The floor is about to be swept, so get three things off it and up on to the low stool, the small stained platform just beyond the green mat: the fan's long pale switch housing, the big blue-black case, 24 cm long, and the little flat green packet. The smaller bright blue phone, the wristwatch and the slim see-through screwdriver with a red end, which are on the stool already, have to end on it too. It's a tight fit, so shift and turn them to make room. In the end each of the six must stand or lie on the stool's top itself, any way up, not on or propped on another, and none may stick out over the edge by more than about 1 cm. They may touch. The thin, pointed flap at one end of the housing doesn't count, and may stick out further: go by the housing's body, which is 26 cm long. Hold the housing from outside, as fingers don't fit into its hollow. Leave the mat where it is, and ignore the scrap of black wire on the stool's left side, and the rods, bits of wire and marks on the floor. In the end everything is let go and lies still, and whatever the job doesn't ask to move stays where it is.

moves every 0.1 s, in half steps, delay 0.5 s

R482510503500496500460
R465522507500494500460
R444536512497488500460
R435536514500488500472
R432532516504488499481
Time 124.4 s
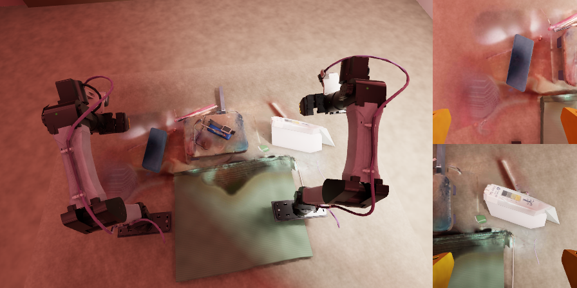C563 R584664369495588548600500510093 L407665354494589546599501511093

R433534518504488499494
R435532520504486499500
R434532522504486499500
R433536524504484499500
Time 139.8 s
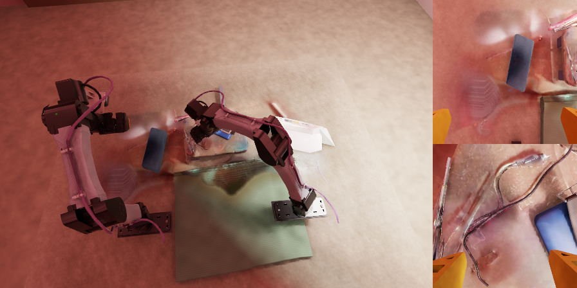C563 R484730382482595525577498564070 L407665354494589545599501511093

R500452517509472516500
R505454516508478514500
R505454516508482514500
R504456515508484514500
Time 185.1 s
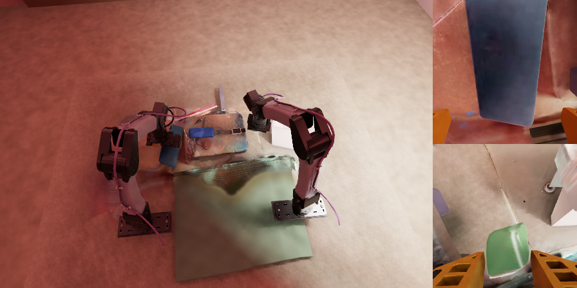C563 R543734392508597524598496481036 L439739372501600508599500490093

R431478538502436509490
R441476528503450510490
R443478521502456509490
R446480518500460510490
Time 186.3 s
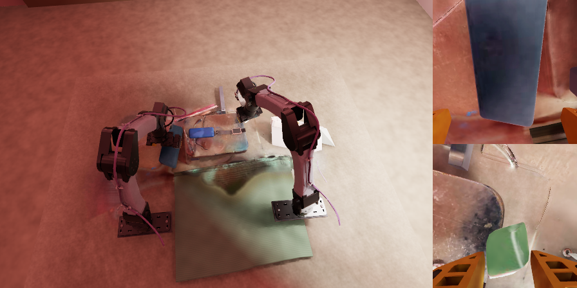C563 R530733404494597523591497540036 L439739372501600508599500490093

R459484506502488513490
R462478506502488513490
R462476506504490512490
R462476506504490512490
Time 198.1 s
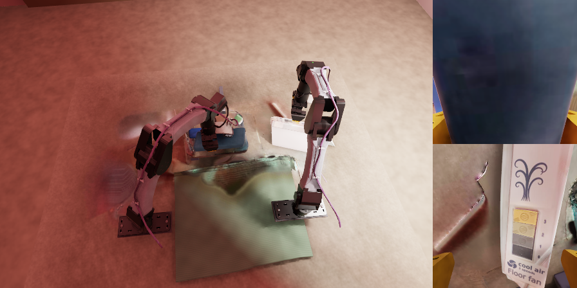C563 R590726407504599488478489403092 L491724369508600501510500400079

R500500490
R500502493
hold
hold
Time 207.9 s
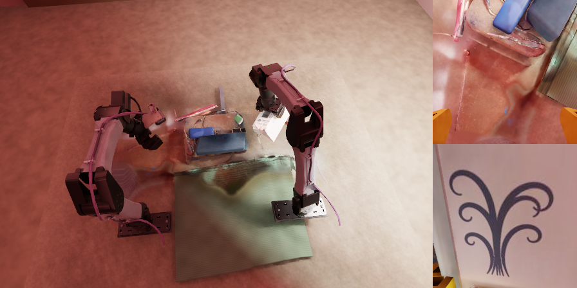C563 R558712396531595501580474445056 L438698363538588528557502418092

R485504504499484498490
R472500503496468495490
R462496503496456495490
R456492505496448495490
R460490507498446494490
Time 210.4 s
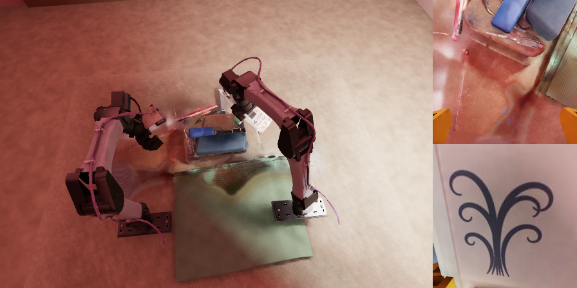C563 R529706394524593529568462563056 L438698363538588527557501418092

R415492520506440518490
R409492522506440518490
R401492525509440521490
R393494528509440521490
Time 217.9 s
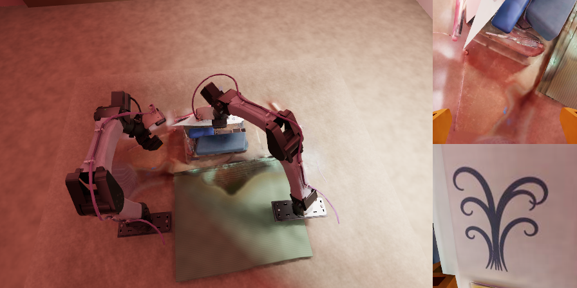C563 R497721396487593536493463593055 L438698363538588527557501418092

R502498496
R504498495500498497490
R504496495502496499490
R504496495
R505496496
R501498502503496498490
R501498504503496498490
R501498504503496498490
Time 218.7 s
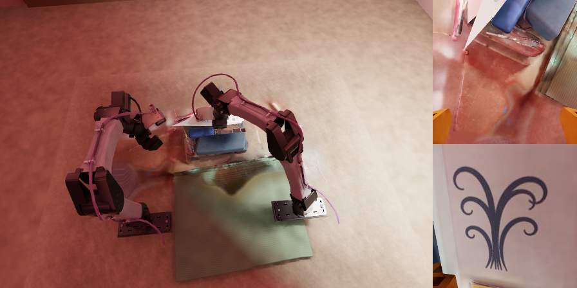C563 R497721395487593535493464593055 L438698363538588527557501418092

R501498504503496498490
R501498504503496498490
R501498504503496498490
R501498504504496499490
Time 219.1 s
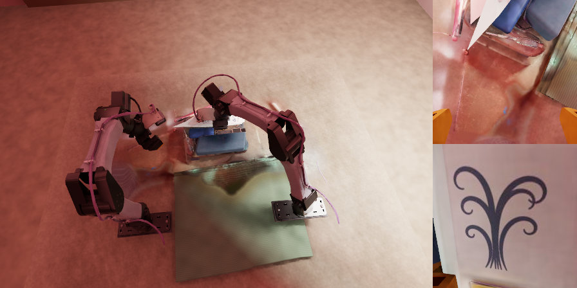C563 R498721393487593533493465594055 L438698363538588527557501418092

R501498504504496499490
R501498504
R499498506
R499498506
R499498506
R499498506
R499498506
R499498506
R500498503
hold
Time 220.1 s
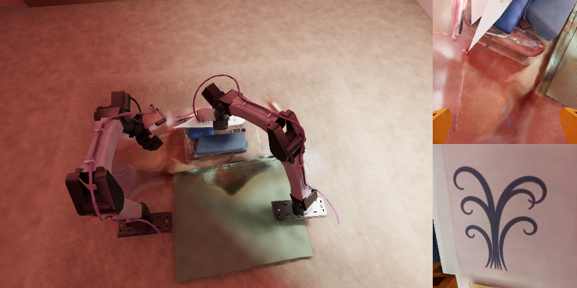C563 R498721393487593534491465593055 L438698363538588527557501418092

R501498504
R499500506
R499500506
R499498508
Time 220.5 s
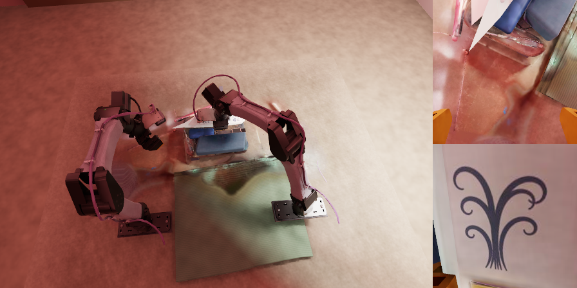C563 R498721394486593534490465593055 L438698363538588527557501418092

R499500508
R497500510502502499490
R497500510
R497500510
R497500512
R496500511
R496500511
R496500511
R497500510
R499500508
R498502507
R498502507
R498502507
R499502506
R499500506
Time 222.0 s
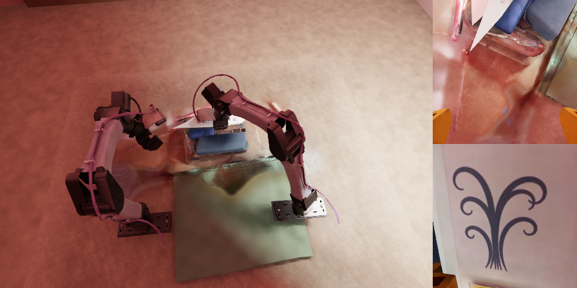C563 R498721394487593533490465593055 L438698363538588527557501418092

R499502506
R499500506
R499500506
R498500504
R498500504
R499500506
R501500504
R501500504
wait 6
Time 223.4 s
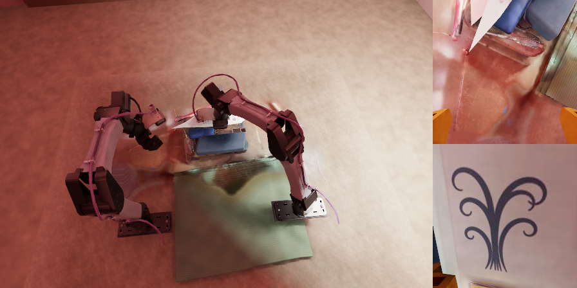C563 R498721394487593534490465593055 L438698363538588527557501418092

R499502498
hold
R499504498498500501534
R499504498498500501534
R499504496498500501525
R497506490494498502500
R497506490494498502500
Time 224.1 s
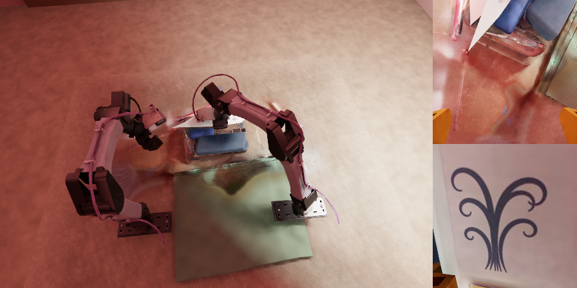C563 R498721395487593535490464593055 L438698363538588527557501418092

R499506488494498502500
R500488483494498502500
R503468475494498502500
R510440467
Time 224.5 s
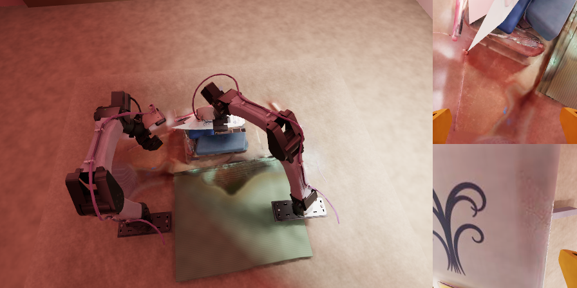C563 R498721396488592537491462592088 L438698363538588527557501418092

R516412458
R528390454494502505500
R535372456496504511500
R552382463492508516500
R565402466488512517500
R583434470480516517500
R594462469473518518500
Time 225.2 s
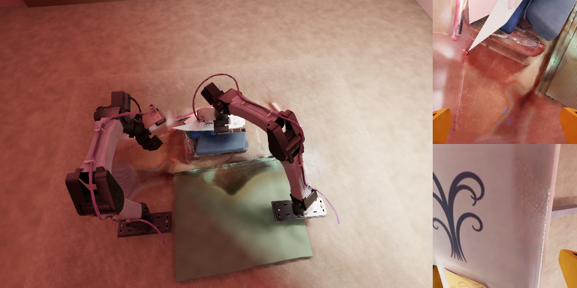C563 R500718392490594533491466593088 L438698363538588527557501418092

R594484462470516520500
R590490457469516521500
R585492456469516526500
R580492457472516529500
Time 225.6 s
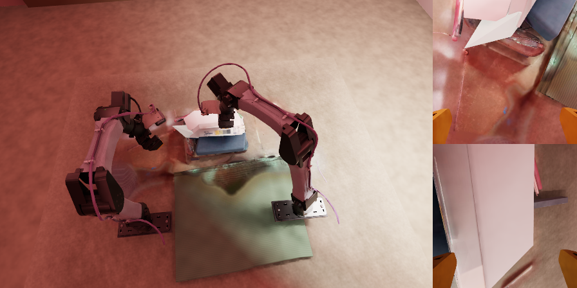C563 R506702392485592536499464593088 L438698363538588527557501418092

R577496456473516531500
R574496459474514532500
R568496464478512534500
R565496466481512535500
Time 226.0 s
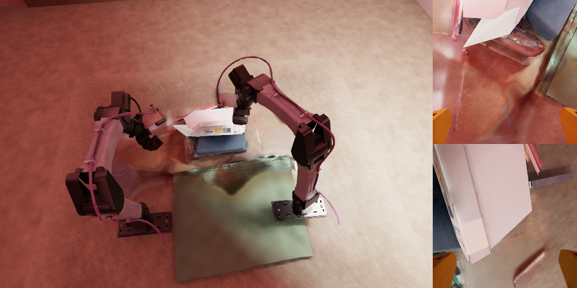C563 R522701392481594529513473595088 L438698363538588527557501418092

R536494468488504527500
R527490469491500524500
R521490471494498525500
R515490471494496522500
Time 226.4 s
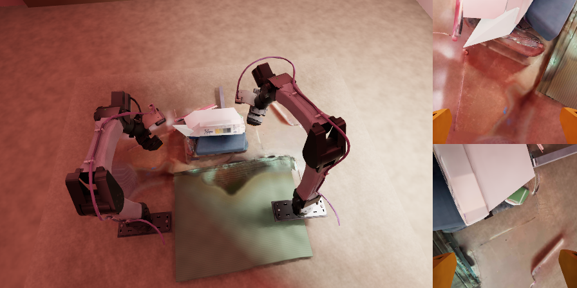C563 R537702390474594523529485595088 L438698363538588527557501418092

R522488473495498519500
R516486475496496518500
R512488473496496518500
R509488473496496518500
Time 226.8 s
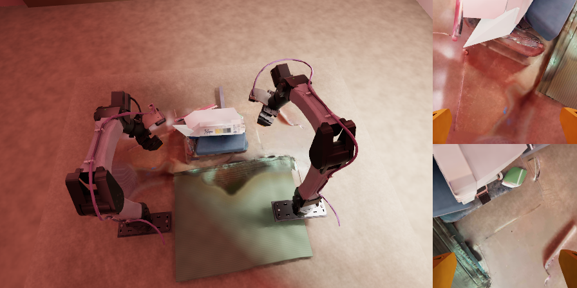C563 R545703389468593520536492593088 L438698363538588527557501418092

R505488471496494515500
R504486472496494515500
R499486473498494514500
R501486472496494515500
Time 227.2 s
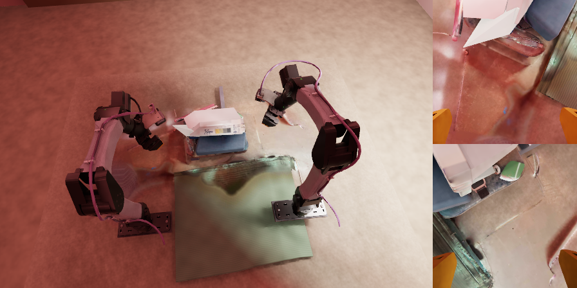C563 R551704390465591520540495591088 L438698363538588527557501418092

R501488472496494515500
R499488473497494512500
R495488471497494512500
R490486470497494512500
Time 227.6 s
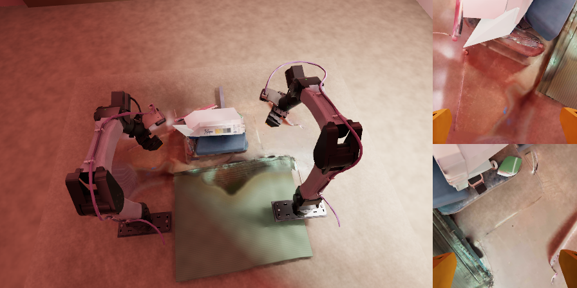C563 R554704390463591520541497591088 L438698363538588527557501418092

R488486471497494512500
R489486473497494512500
R489486473498494511500
R490486477497494510500
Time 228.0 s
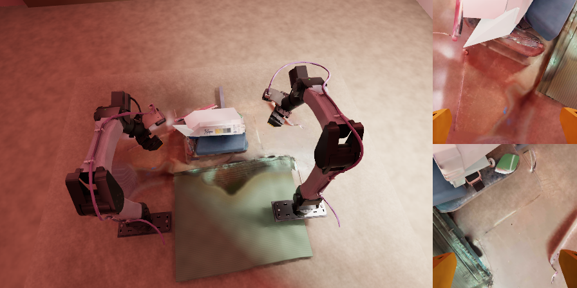C563 R555704390462590520542497591088 L438698363538588527557501418092

R491492482496496505500
R496498488495498504500
R498502491
R500504493
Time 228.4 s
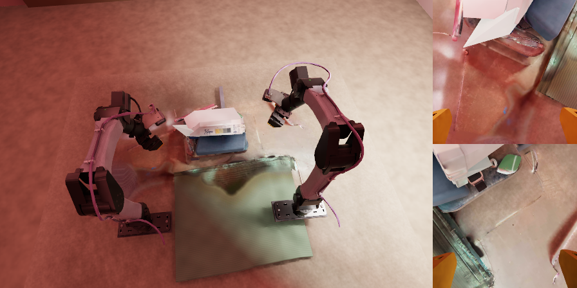C563 R555704388460589520541498591088 L438698363538588527557501418092

R502502496
hold
hold
hold
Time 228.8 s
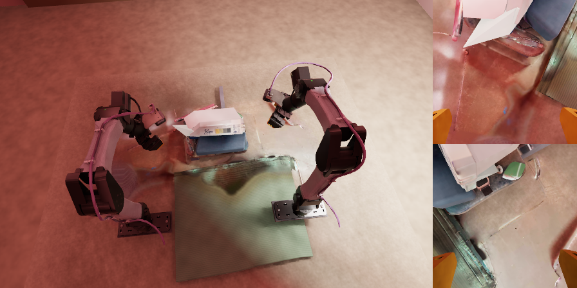C563 R554702387457588520539499592088 L438698363538588527557501418092

hold
hold
R483504500502498496500
R462506499504494492500
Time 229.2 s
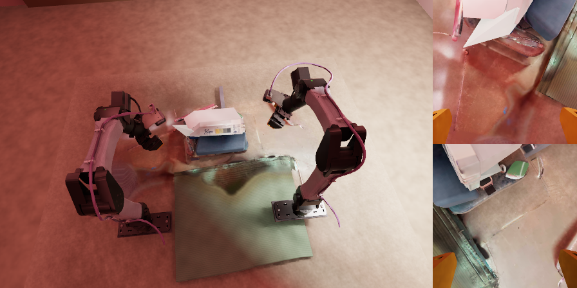C563 R554702386456588518539500592088 L438698363538588527557501418092

R438508497506490485500
R422512496507488480500
R420512500513488475500
R426514508517490472500
R429514516520490470500
R427514520521488469500
R425512527524488469500
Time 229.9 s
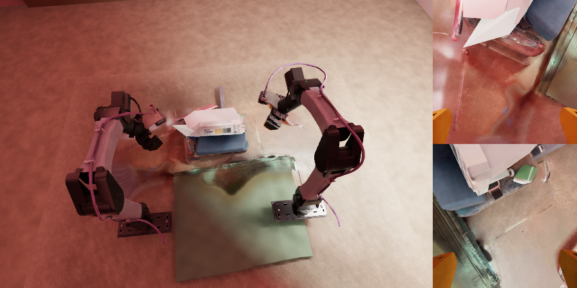C563 R545703383458590515532499595088 L438698363538588527557501418092

R421510532528488471500
R420508533531488471500
R420508533532488473500
R418508534532490476500
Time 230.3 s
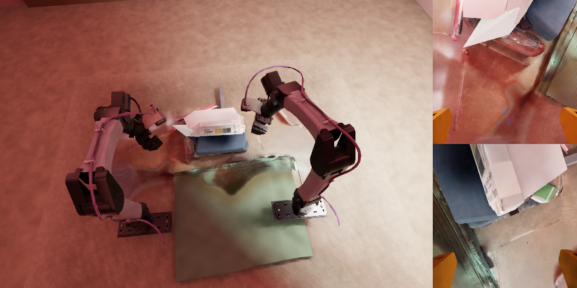C563 R533705379468593515520492598088 L438698363538588527557501418092

R417508533532492476500
R441504535528498484500
R447506535525500486500
R451506535523500490500
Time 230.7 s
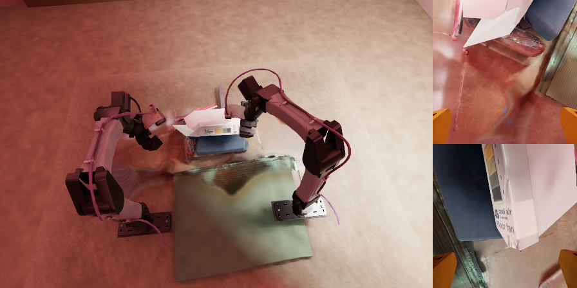C563 R520707378478596519506482598088 L438698363538588527557501418092

R455506537521502491500
R456514531520502493500
R460516530518502494500
R463514533518502497500
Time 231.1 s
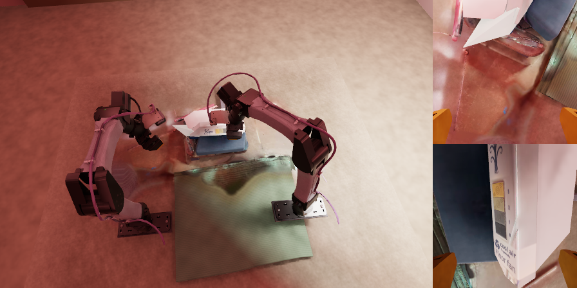C563 R510709377484595525495474596088 L438698363538588527557501418092

R468514537516504498500
R472512536516504501500
R475514537516504501500
R477510533514504502500
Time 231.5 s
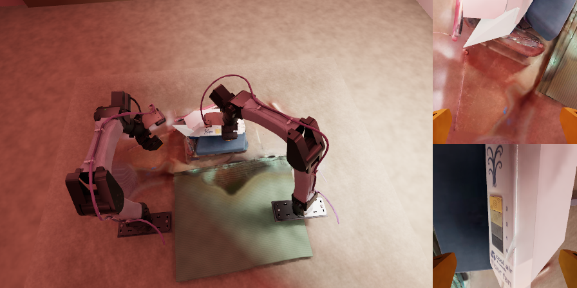C563 R506711379487595528492471595088 L438698363538588527557501418092

R479516531513504500500
R482522529512504499500
R483524528510504497500
R485520526510504497500
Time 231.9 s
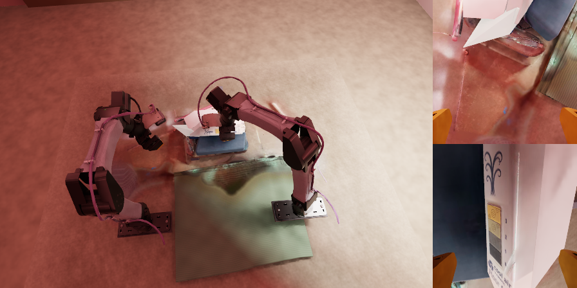C563 R504713380488595529491469595088 L438698363538588527557501418092

R488518524510504497500
R488514524510504497500
R488514524510504497500
R490514523510504497500
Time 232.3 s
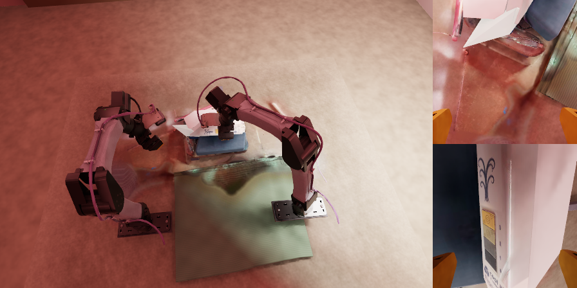C563 R503714381487594531492468594088 L438698363538588527557501418092

R490514523510504497500
R492510519509504498500
R491504512507504500500
R492498506
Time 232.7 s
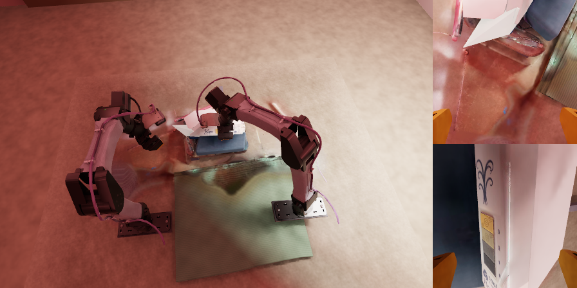C563 R502714382487594531492468594088 L438698363538588527557501418092

R494496502
hold
hold
hold
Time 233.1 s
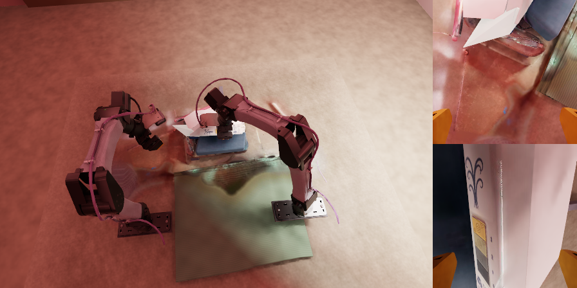C563 R502716384489593534493465593088 L438698363538588527557501418092

R499504508
R499508516
R497508522
R495504524
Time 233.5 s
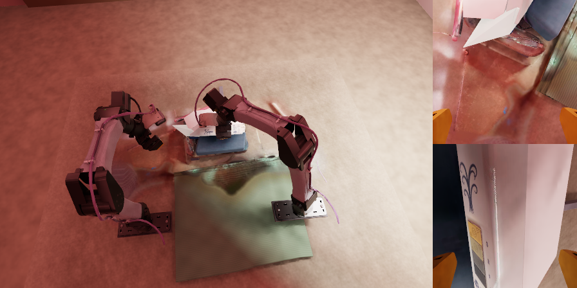C563 R501716385489593536493463593088 L438698363538588527557501418092

R497492525
R501484524
R504478525
R506478521
R509482518496496498500
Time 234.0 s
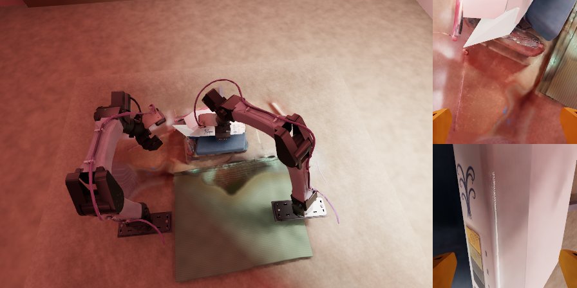C563 R500718386489593535493464593088 L438698363538588527557501418092

R510480523
R509476526
R509474528
R508474527
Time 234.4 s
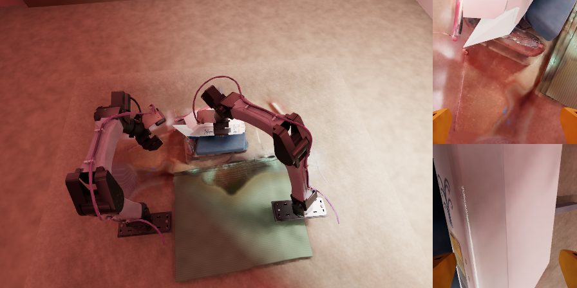C563 R499716389488592537495463593088 L438698363538588527557501418092

R508476527
R508476527
R512486516495496496500
R514498505491496494500
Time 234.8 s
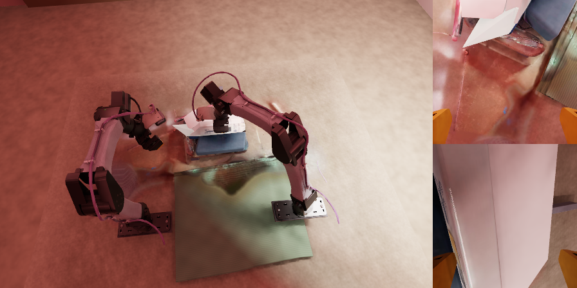C563 R499714392489593536494464593088 L438698363538588527557501418092

R514504499491496494500
R516506495491496494500
R515504494492496496500
R514502495493496498500
